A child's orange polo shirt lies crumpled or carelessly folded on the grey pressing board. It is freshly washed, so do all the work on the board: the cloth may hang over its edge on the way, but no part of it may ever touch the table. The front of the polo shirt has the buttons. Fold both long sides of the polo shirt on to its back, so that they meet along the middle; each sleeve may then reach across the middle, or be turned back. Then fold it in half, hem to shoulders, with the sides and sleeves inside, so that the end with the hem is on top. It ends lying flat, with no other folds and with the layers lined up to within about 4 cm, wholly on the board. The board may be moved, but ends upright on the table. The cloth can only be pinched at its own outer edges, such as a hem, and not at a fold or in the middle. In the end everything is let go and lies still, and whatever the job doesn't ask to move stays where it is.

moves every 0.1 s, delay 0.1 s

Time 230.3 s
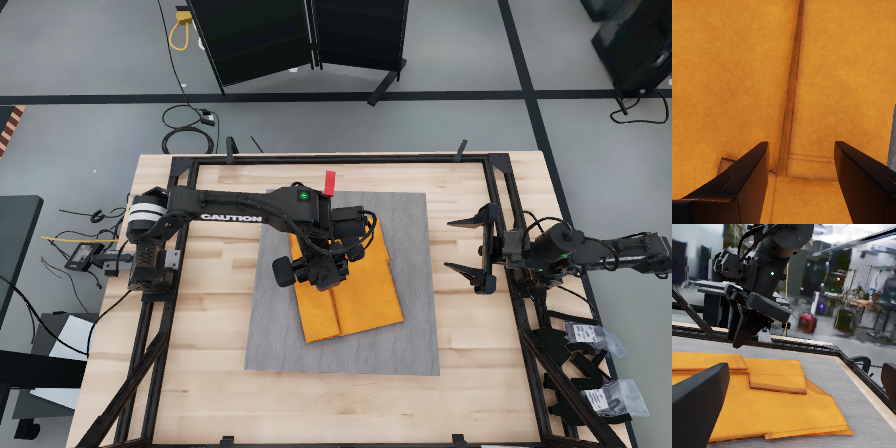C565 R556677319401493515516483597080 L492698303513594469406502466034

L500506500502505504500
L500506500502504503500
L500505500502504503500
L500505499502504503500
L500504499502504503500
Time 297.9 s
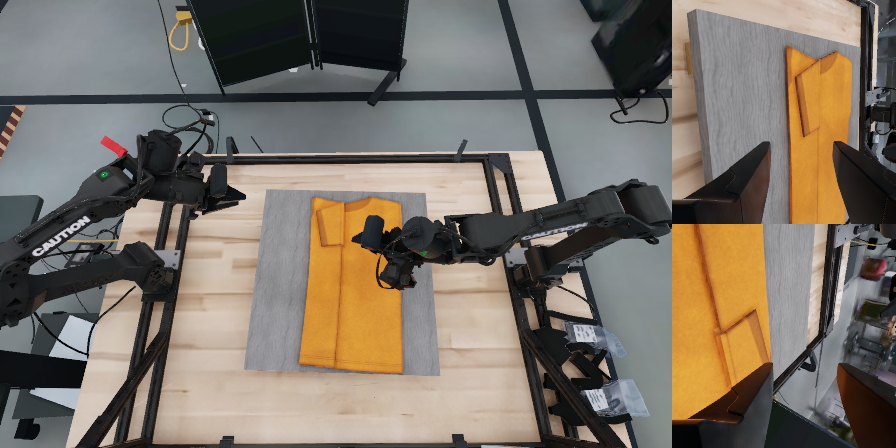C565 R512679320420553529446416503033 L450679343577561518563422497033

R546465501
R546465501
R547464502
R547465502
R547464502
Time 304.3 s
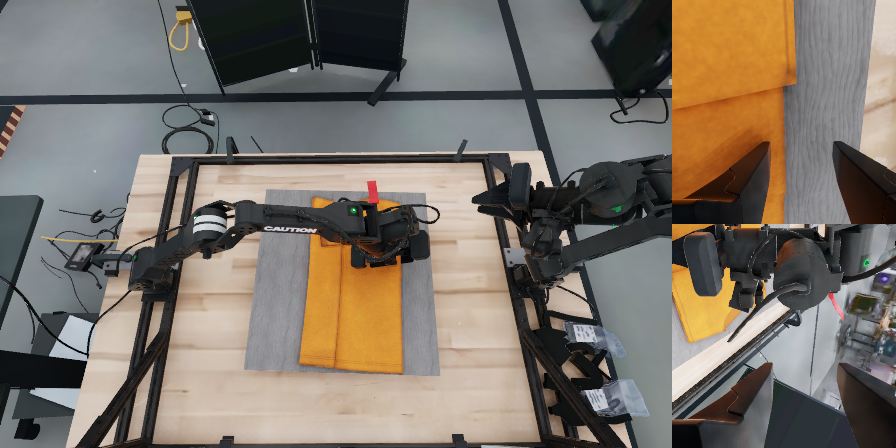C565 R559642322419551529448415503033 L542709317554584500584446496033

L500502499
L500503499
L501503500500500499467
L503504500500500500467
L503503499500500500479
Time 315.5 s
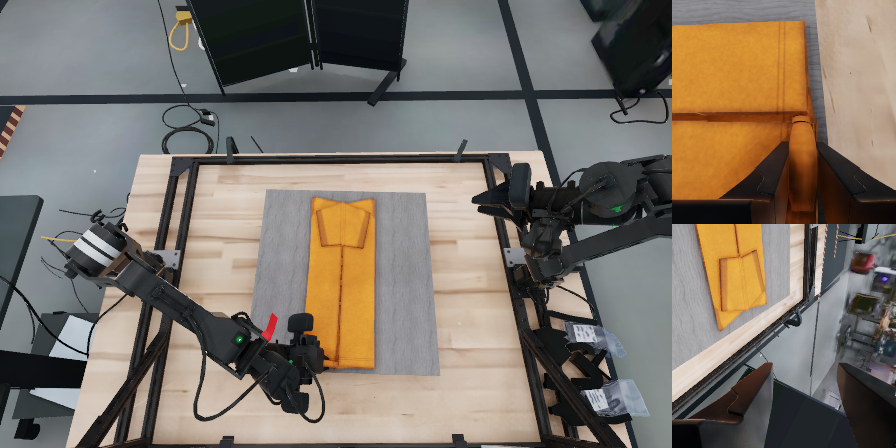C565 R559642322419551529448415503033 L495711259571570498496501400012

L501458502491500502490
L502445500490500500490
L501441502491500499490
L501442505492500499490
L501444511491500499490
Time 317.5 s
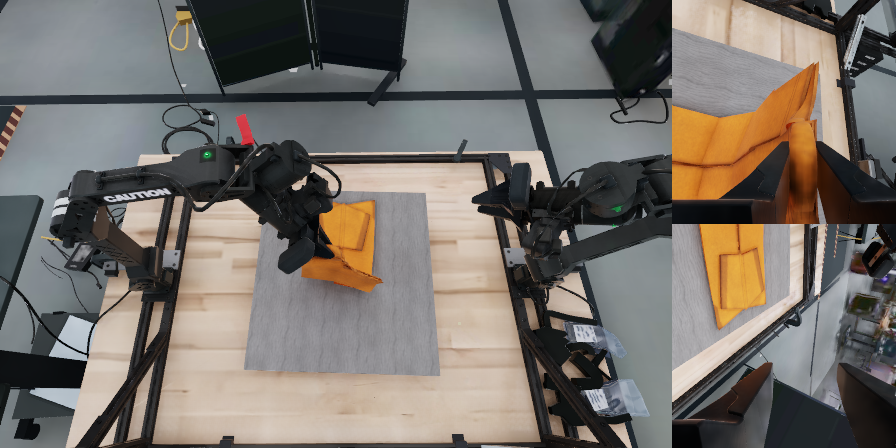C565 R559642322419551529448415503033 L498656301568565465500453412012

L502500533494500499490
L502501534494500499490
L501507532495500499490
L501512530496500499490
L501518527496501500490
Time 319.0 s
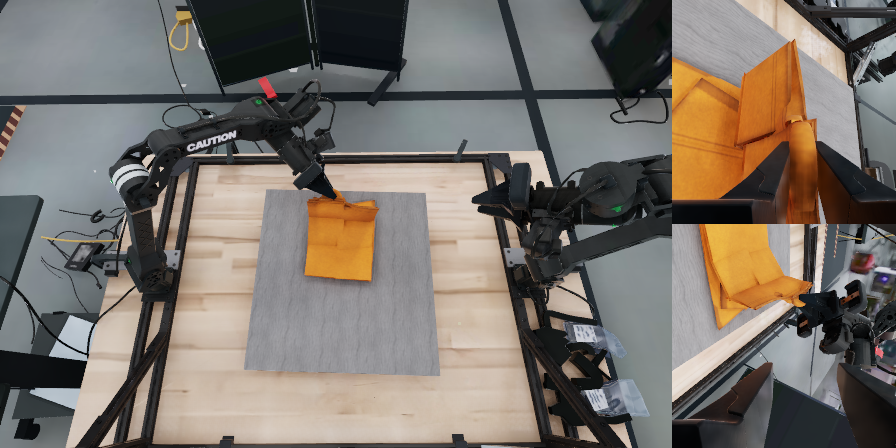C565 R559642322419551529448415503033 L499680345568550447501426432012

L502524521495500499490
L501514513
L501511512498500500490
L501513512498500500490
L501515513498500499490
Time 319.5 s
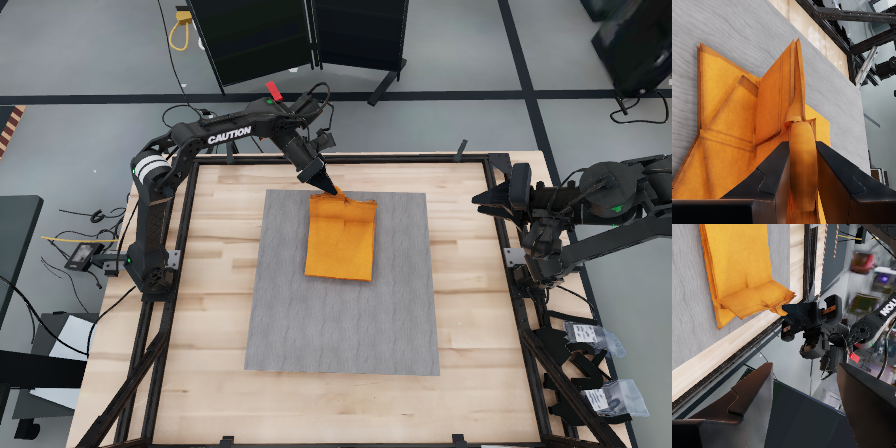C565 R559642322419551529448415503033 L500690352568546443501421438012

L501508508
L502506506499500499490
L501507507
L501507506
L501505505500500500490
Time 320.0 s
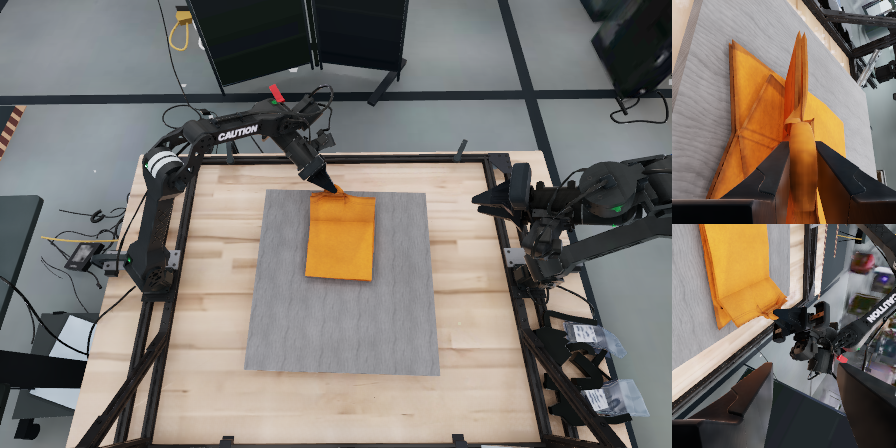C565 R559642322419551529448415503033 L500695356569544442501419441012

L501504504
L500504504499500500490
L500504504
L501504504
L501504504
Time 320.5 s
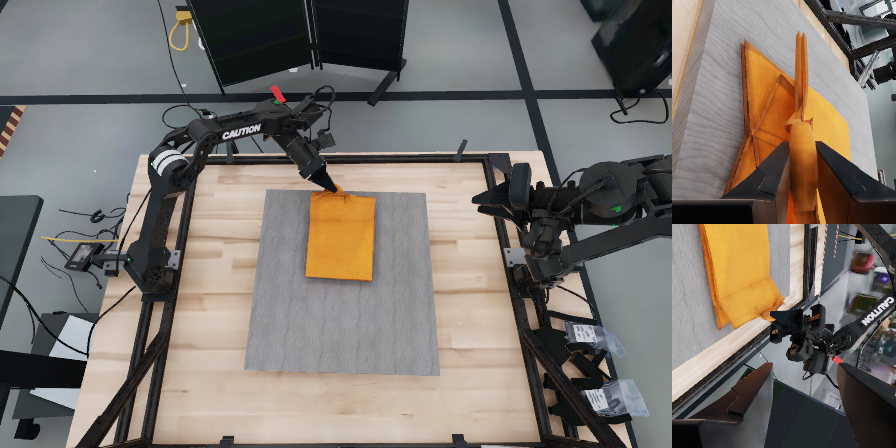C565 R559642322419551529448415503033 L500697358569542441501418443012

L500503503
L500501502
hold
hold
hold
L500500500500501500522
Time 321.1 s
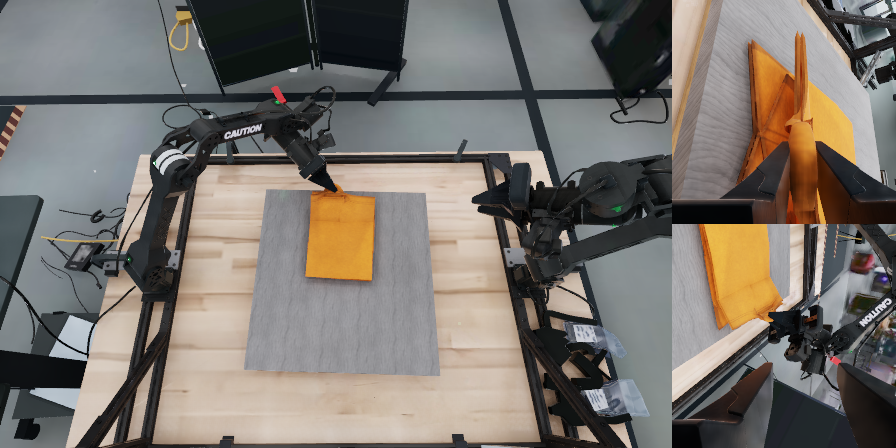C565 R559642322419551529448415503033 L500699359569542441501418443012

L501499500500501500522
L500499500500500500518
hold
L491480504503497501500
L482461508507493502500
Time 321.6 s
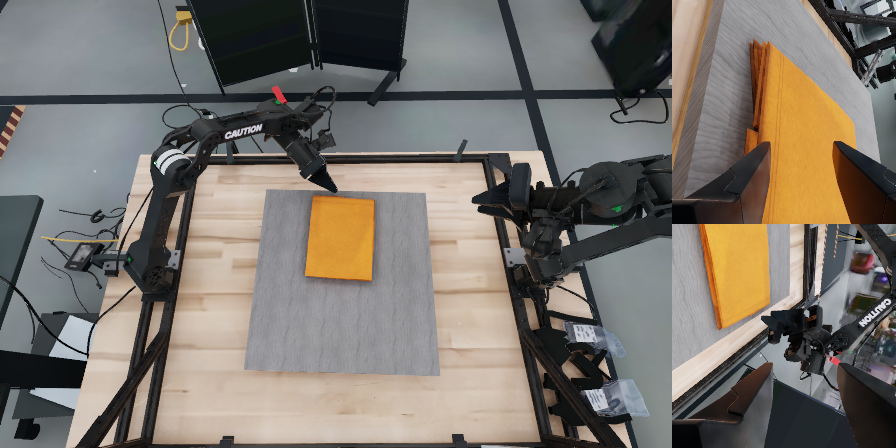C565 R559642322419551529448415503033 L500698359569543441502419442032

L471455503509491503500
L466460494508491503500
L462464487508491503500
L461466484508491503500
L460468483508491503500
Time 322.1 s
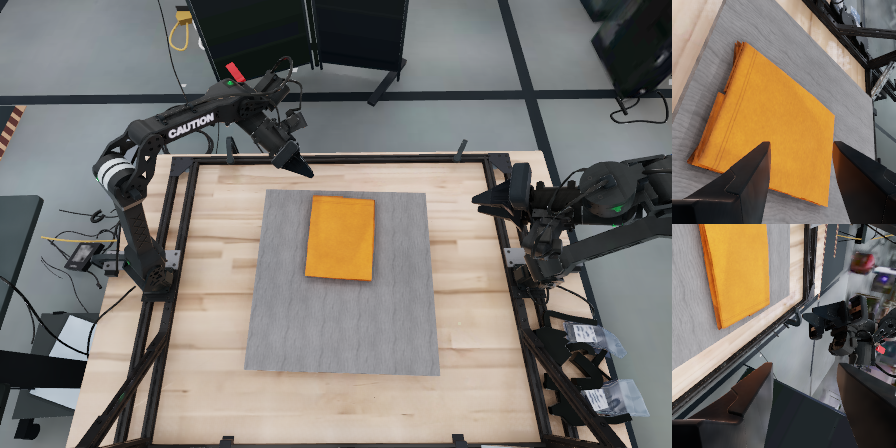C565 R559642322419551529448415503033 L485678357573554459514428432032

L460468483508491503500
L460468482508491504500
L460468482509492503500
L460469482509492503500
L459468482508491503500
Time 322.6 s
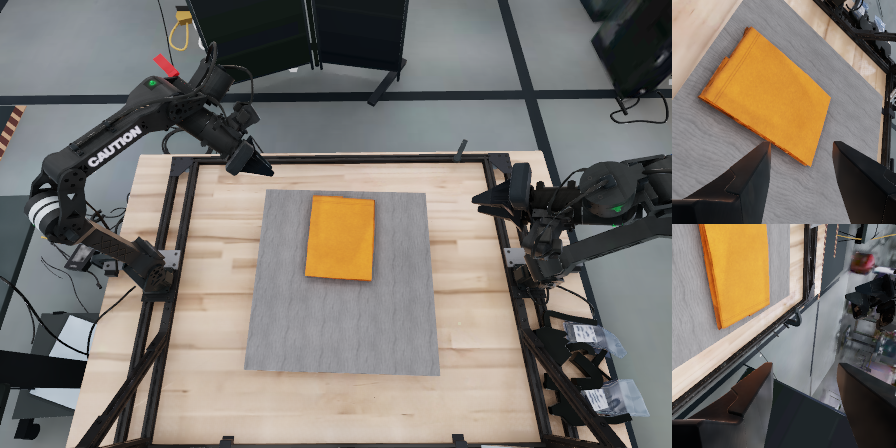C565 R559642322419551529448415503033 L465661349575563479529440425032

L459467483508491503500
L460467482508491503500
L476480490505495502500
L492493496
hold
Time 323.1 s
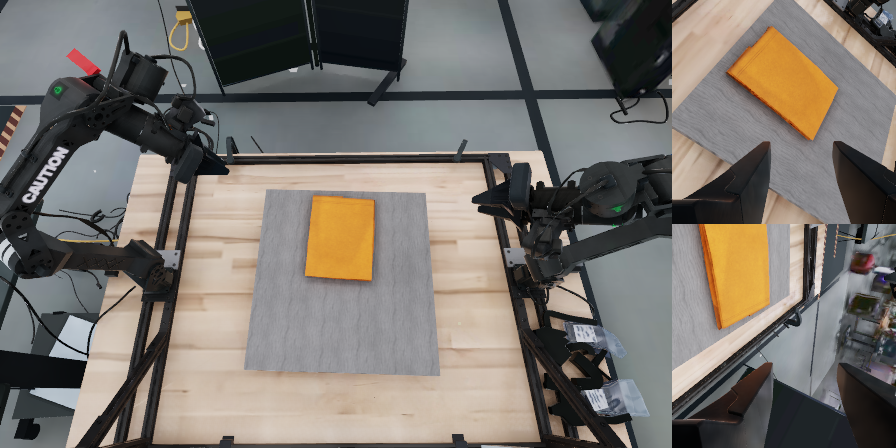C565 R559642322419551529448415503033 L449648342573568495540451423032

hold
hold
hold
hold
hold
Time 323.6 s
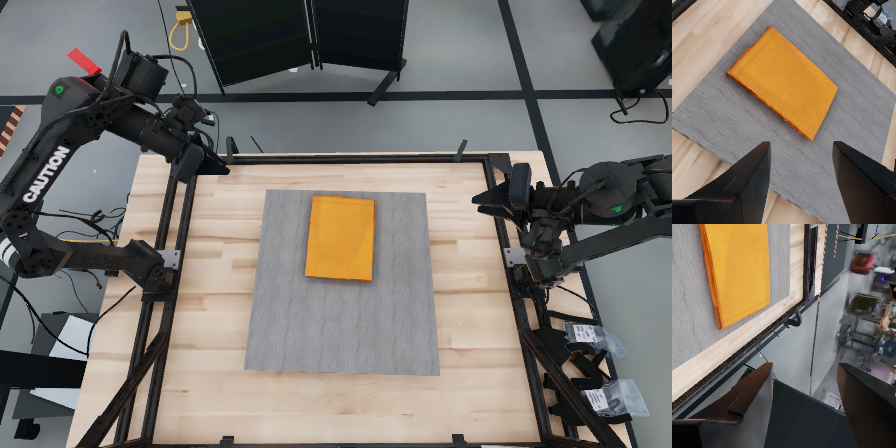C565 R559642322419551529448415503033 L449648342573568495540451423032

hold
hold
hold
hold
hold
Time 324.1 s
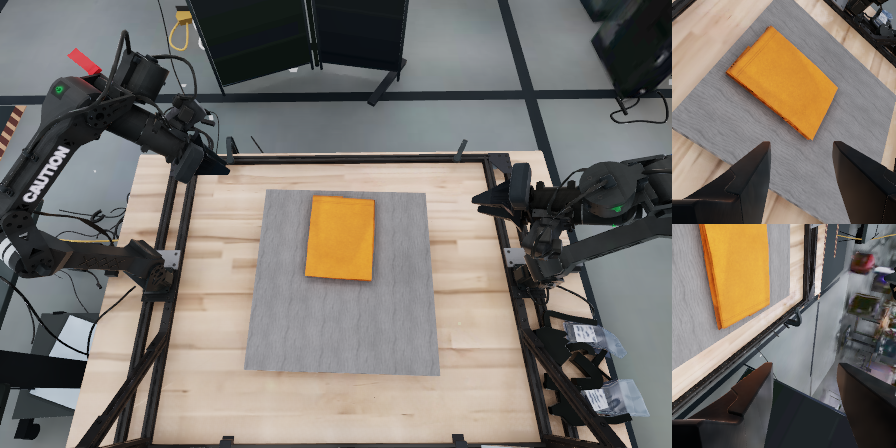C565 R559642322419551529448415503033 L449648342573568495540451423032

hold
hold
hold
hold
hold
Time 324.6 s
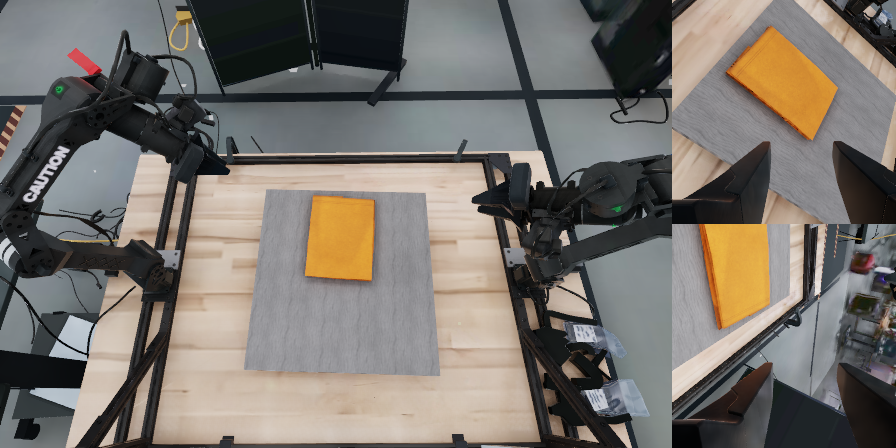C565 R559642322419551529448415503033 L449648342573568495540451423032

done
